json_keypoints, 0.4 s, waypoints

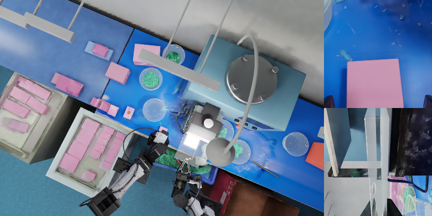R 198 -19 152, 99 12 -1, 0 -2 -100, 8. L 265 154 47, 69 -4 -72, -6 -100 0, 68. Camera 307 173 1174, 9 4 -100, 40 -92 0
{"right": {"points": [78.5, -33.5, 152.3, 197.6, -18.3, 165.5, 197.5, -18.8, 137.5]}, "left": {"points": [182.4, 159.3, 133.7, 262.4, 110.3, 47.0, 267.6, 197.9, 46.7]}}

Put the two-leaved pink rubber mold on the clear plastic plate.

{"right": {"points": [78.5, -33.5, 152.2, 197.6, -18.4, 161.4, 197.5, -18.7, 141.4]}, "left": {"points": [178.4, 270.6, 173.9, 249.0, 216.2, 80.9, 259.0, 309.5, 81.2]}}
